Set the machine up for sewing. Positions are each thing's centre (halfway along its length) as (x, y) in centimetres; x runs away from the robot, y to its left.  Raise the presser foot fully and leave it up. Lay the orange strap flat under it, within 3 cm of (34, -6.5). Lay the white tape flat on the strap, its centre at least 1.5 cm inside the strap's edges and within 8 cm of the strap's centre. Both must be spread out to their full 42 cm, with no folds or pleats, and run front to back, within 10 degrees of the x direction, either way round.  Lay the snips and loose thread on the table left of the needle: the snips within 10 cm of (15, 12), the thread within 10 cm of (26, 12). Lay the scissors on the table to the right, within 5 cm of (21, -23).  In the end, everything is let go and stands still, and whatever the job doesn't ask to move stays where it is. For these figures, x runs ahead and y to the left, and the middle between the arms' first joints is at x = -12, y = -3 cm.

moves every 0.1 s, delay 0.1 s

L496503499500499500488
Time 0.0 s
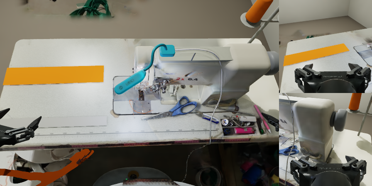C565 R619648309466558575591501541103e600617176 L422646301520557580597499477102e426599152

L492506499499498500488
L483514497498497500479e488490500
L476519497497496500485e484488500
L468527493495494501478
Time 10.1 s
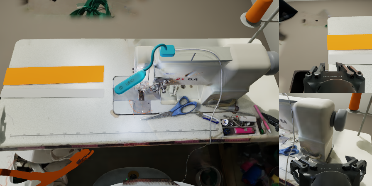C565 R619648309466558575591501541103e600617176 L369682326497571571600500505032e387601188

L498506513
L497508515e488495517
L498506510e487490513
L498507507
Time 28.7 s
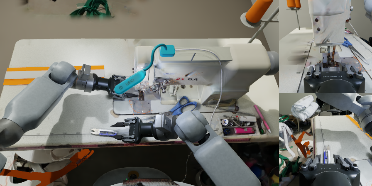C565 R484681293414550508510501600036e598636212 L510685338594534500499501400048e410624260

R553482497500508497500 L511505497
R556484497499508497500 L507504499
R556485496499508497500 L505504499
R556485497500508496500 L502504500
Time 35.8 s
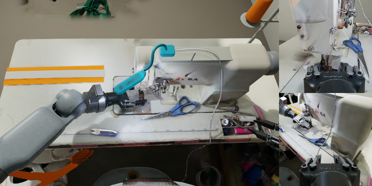C565 R598649292445562556571500570036e612594166 L515684334584541535537503407059e401626237

L483499503
L484498501
L487499499
L490498499
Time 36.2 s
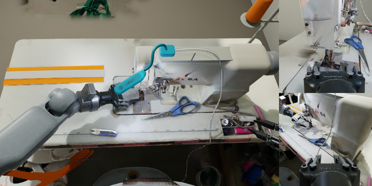C565 R598649292445562556571500570036e612594166 L509683335584541535537503407059e398624236

L493498499
L494498499
L495497498
L494497499
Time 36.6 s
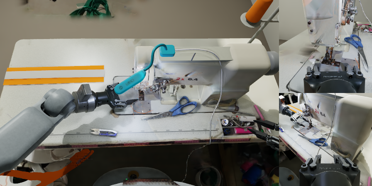C565 R598649292445562556571500570036e612594166 L506683334584541535537503407059e397623235

L495497499
L496498499
L498498499
hold
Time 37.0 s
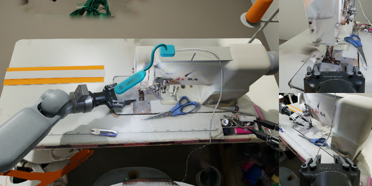C565 R598649292445562556571500570036e612594166 L504683333584541535537503407059e396622234

hold
hold
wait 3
L500500501500505499500
L501500503500509498500
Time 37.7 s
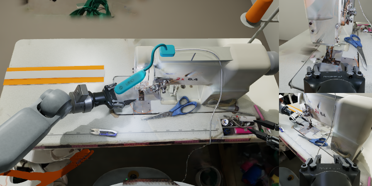C565 R598649292445562556571500570036e612594166 L504682333585540534535503406059e396622235

L499502509500515497493
L500503507499520496493
L498506512499518497494
L500508511498516498500
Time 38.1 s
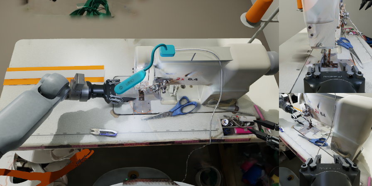C565 R598649292445562556571500570036e612594166 L506681334593535511511502401053e401623247

L507510507498510499500
L513511506499503500500
L515511500
L514507500
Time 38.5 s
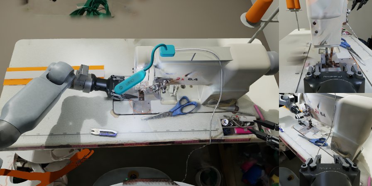C565 R598649292445562556571500570036e612594166 L509684336594533499499501400052e409624259

L510505502
L509505501
L507504501
L505503501
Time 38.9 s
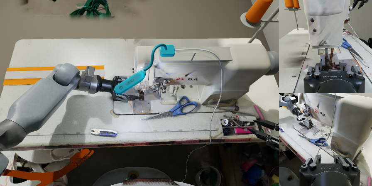C565 R598649292445562556571500570036e612594166 L513685336594533499499501400052e411625259

L502502501
L501501501
L501501501
L501501501
L501501501500500501492
L501501501500500500492
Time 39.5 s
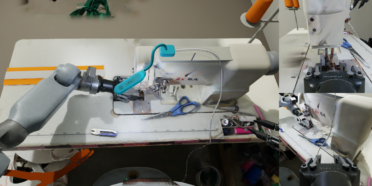C565 R598649292445562556571500570036e612594166 L514686336594534499499500400051e412625260

L501500501500500500484
L500500500500500500484
L499500500500500500484
L499500500500500500490
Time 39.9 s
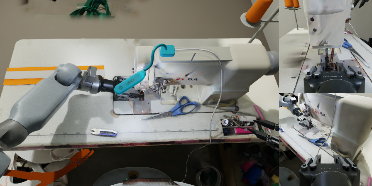C565 R598649292445562556571500570036e612594166 L515686336594534499499500400034e412625260

L499500501500500500492
L499500501500500500492
L499500501500500500492
L500500500
L500500500
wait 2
L500498500
L500496500
L500494500
L500493500
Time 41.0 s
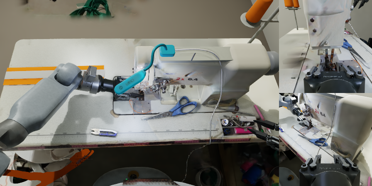C565 R598649292445562556571500570036e612594166 L515685336594534499499500400033e412625260

L500494500
L500495500
L500496500
L500496500
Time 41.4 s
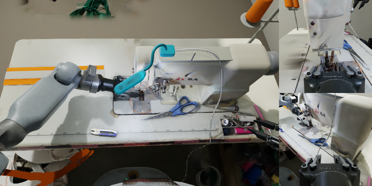C565 R598649292445562556571500570036e612594166 L515684336594534499499500400033e411625260

L500496500
L500496500
L500496500
L500496500
L500496500
L500496500
L500496500501500499514
L500496500
L500499499500500500510
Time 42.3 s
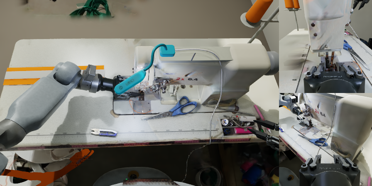C565 R598649292445562556571500570036e612594166 L514683337594534499499501400038e411625260

L502501498
L500501499499500500506
L499501499500500500506
L492499499500500500505
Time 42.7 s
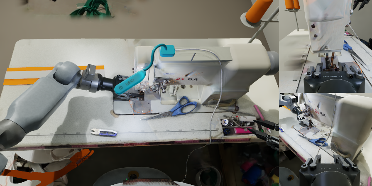C565 R598649292445562556571500570036e612594166 L514683336594534499499501400047e410624259

L486497500
L483494499500499500500
L485491496500498500500
L498494488500494500505
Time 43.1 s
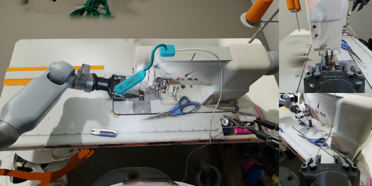C565 R598649292445562556571500570036e612594166 L509682336594534500500501400050e407624257

L512496483500491500505
L532498471500489499507
L542498470501486499500
L553496463501487498505
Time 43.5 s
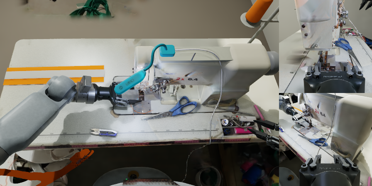C565 R598649292445562556571500570036e612594166 L512684332591536518519501402057e402624245

L567489453500489496500e519521453
L500500500500500500500
L500500500500500500500
L517497494
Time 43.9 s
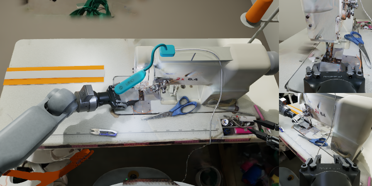C565 R598649292445562556571500570036e612594166 L507687336584541535536506407062e400625236

L515499487
L496499504
L499499502
hold
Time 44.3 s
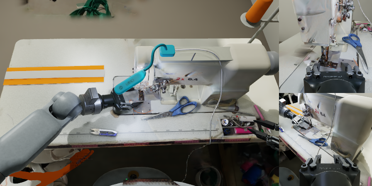C565 R598649292445562556571500570036e612594166 L512686333585540535536505407061e401626235

hold
L497498501
L493497501
L489496503500504499494
L488495503499509498494
L486498510499516498491
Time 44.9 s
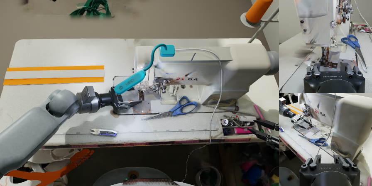C565 R598649292445562556571500570036e612594166 L510684333587538530531504405058e400625238

L488502511498522497494
L493505513498519497500
L497509511498514499500
L506512505498507500500
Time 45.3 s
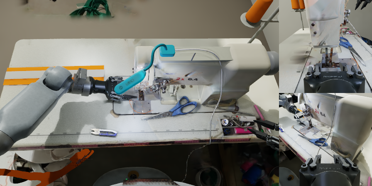C565 R598649292445562556571500570036e612594166 L507683336594534504503502400052e406624254

L512510504
L512510498
L510505500
L507504501
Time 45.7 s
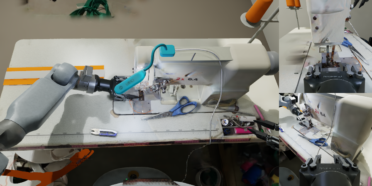C565 R598649292445562556571500570036e612594166 L512686337594534500500501400052e411625260

L506503500
L503503500
L500502500
hold
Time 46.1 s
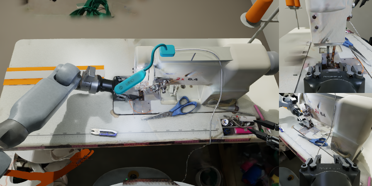C565 R598649292445562556571500570036e612594166 L513687337594534500500501400052e412625260

hold
L500501500500500500492
L500501500500500500492
L500501500500500500484
L501500500500500500484
L501500500500500500484
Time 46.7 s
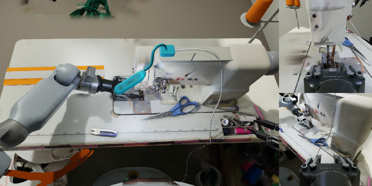C565 R598649292445562556571500570036e612594166 L513687337594534500499500400039e412625260

L500499503500500500489
L500499504500499500492
L500499504500499500492
L500499504501499500492
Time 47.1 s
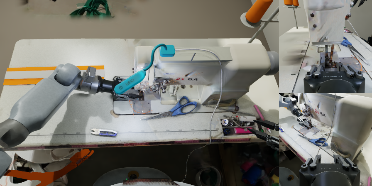C565 R598649292445562556571500570036e612594166 L513688336594534498498500400033e412625260

L500499504
L500499504
L500499504
L500499504
L500499504
L500499504
L500499504
L500499504
L500496504
L500492504
L500490504
L500488504
L500489504
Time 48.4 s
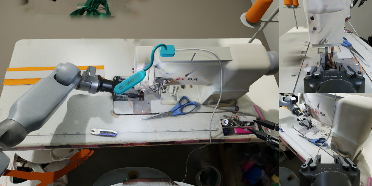C565 R598649292445562556571500570036e612594166 L513686336594535498498500400033e412625260

L500490504
L500493504
L500495504
L500495504
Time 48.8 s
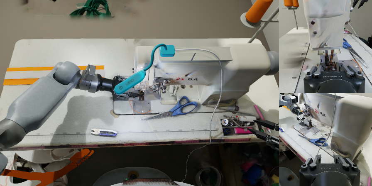C565 R598649292445562556571500570036e612594166 L513685336594535499498500400033e411625260

L500495504
L500495504
L500495504
L500495504
L500496504
L500496503500499499514
L500496503
L499499502500500500509
L498507494
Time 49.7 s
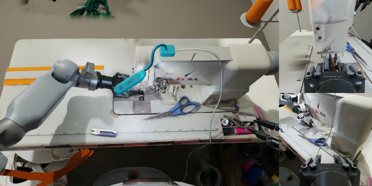C565 R598649292445562556571500570036e612594166 L513682339594533501500501400044e411625260

L497507495499501501506
L497504497500500500506
L491502497
L486500497
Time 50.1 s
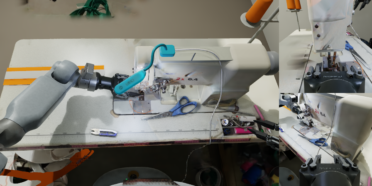C565 R598649292445562556571500570036e612594166 L512683338594534500500501400049e410624259

L480496495
L478494492499499501500
L481495482499494502507
L487495473499491502507
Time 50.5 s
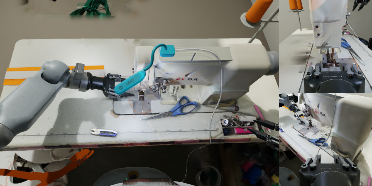C565 R598649292445562556571500570036e612594166 L504681337594535503503501400051e404622254

L499498456499488502509
L507497452499484502505
L519499448499486502500
L527497457500488502500e495499450
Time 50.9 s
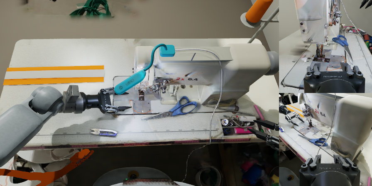C565 R598649292445562556571500570036e612594166 L502682323589539523525500403059e393619234

L538496471500491501500e511512466
L545497482499493500500
L551497494500495499500
L554502496499496499500
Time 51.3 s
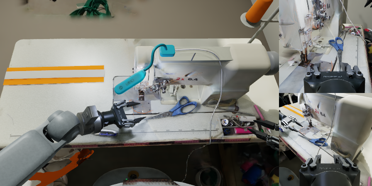C565 R598649292445562556571500570036e612594166 L516681314584541536539502408059e396623221

L549502499499497499500
L542502499
L528504500499499501500
L519504499499499501500e518510498
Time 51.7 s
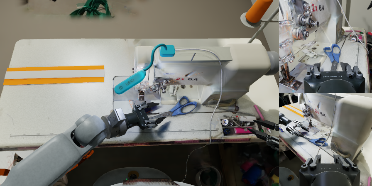C565 R598649292445562556571500570036e612594166 L534681315583540539542501409059e408632223

L509504498e510506496
L503503497
L499505497
L499504497
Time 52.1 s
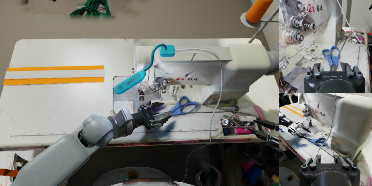C565 R598649292445562556571500570036e612594166 L538681315582540540543501410059e412634223

L499504497
L500504497
L500503498
L500502498
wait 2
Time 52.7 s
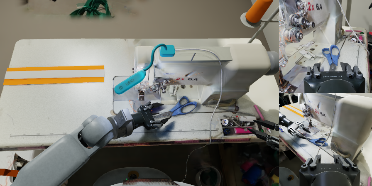C565 R598649292445562556571500570036e612594166 L538682315582541539543501410059e412634222

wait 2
L505502501
L510504502
L518506506500499499500
L521508508
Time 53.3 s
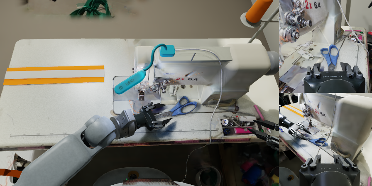C565 R598649292445562556571500570036e612594166 L541683315582541539543500410059e414635223

L515506505
L510505506
L511506507
L509503505
